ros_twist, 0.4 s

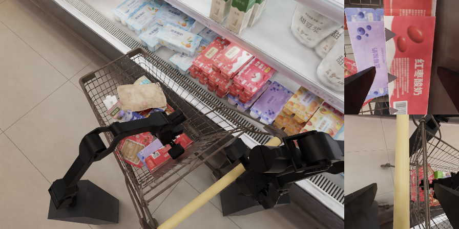R -23 -173 510, -6 57 -82, 80 52 30, 80. L 208 -10 140, -10 -18 -98, -84 -52 19, 86. Camera -151 3 1206, 44 -3 -90, -6 -100 0

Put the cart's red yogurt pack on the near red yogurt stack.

right_twist: {linear: {x: 0.000, y: 0.000, z: -0.001}, angular: {x: 0.00, y: 0.00, z: 0.00}}
right_gripper: {position: 0.080}
left_twist: {linear: {x: -0.005, y: -0.011, z: -0.056}, angular: {x: 0.01, y: -0.02, z: 0.00}}
left_gripper: {position: 0.086}
